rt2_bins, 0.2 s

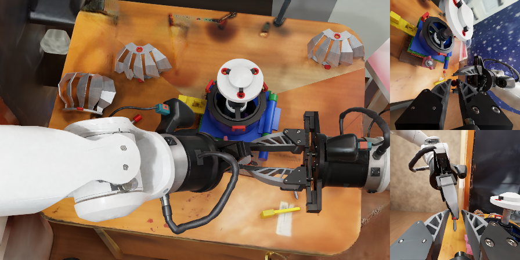R 358 -68 184, 6 100 0, 100 -6 2, 28. L 356 -56 188, 27 -69 -67, -4 -70 71, 10. Camera 95 19 924, 39 -1 -92, -2 -100 0

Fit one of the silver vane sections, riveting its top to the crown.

0 127 119 128 128 128 128 167 128 128 128 128 128 128 255
